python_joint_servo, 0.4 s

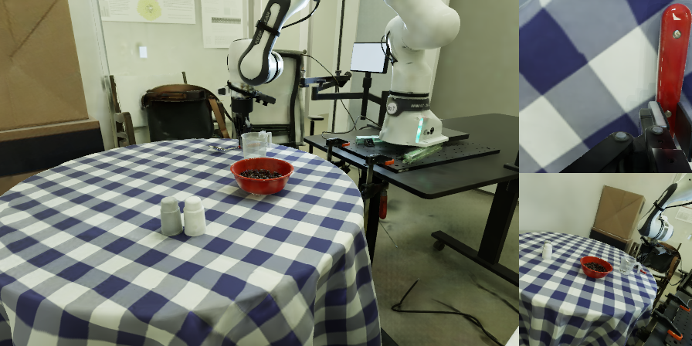R joints -14 32 -16 -128 22 159 -47, 454 -284 19, 0 0 -100, 0 100 0, 14. Camera 851 763 347, -38 -85 -37, -91 41 0
arm.servo_j([-0.242, 0.564, -0.275, -2.231, 0.378, 2.767, -0.820])
arm.gripper.move(0.014)

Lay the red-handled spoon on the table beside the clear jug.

arm.gripper.move(0.032)
